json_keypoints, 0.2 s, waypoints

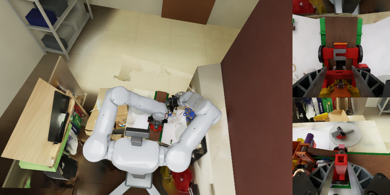R 449 -149 133, 6 70 -71, 100 -9 0, 20. L 304 -107 112, 2 -2 -100, 9 100 -2, 45. Camera -155 -47 1355, 48 3 -88, 10 -99 2
{"right": {"points": [442.0, -233.5, 218.3, 429.4, -147.4, 133.3, 469.3, -150.9, 133.3]}, "left": {"points": [301.6, -104.6, 232.1, 306.7, -74.4, 111.6, 301.0, -139.1, 112.6]}}

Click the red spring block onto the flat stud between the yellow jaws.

{"right": {"points": [442.3, -233.6, 218.3, 433.2, -147.8, 133.3, 465.9, -150.6, 133.3]}, "left": {"points": [307.0, -104.2, 231.9, 311.0, -96.1, 111.8, 309.3, -116.0, 112.0]}}
